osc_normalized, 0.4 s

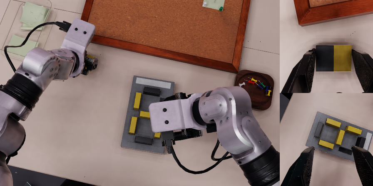R 270 -57 138, -14 53 -84, 92 38 9, 51. L 396 157 16, 43 -8 -90, -17 -99 1, 47. Camera 143 -37 844, 23 5 -97, 23 -97 0

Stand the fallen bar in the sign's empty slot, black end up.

[0.001, 0.000, 0.002, 0.000, 0.000, 0.000, -0.28, 0.012, -0.015, 0.043, 0.002, -0.011, 0.001, 0.06]
